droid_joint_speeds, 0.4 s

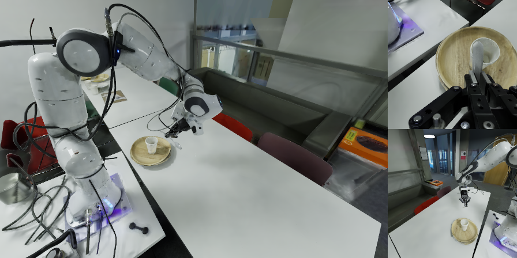R joints 7 10 -18 -125 26 90 19, 373 43 223, -56 51 -65, 67 74 1, 10. Camera 98 -564 771, 47 63 -61, 81 -59 2

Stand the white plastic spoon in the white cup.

[0.02, -0.03, 0.05, -0.05, 0.19, -0.24, 0.10, 1.00]
